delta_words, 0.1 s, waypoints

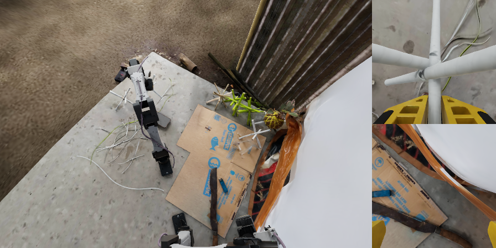R 262 837 -112, 44 89 15, 28 2 -96, 94. L -233 970 665, 16 96 24, 99 -16 1, 11. Camera 1137, 0 92 40, 100 0 0

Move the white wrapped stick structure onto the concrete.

R right 0 tipaway 0 L left 30 down 16 away 15 cw 1 close 11
